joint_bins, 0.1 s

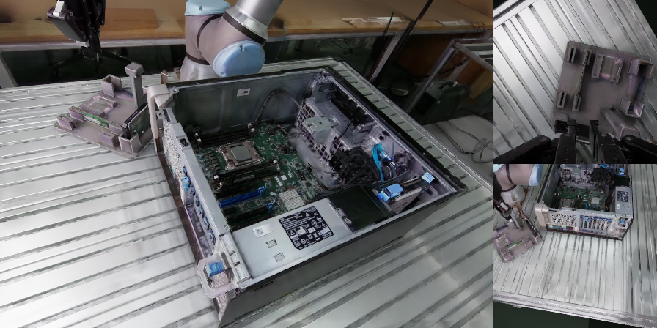R joints 5 -116 126 -100 -90 -142, 164 -286 214, 0 0 -100, -85 52 0, 17. Camera 717 -271 494, -55 39 -74, 42 90 16

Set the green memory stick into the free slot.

124 133 136 115 128 133 50
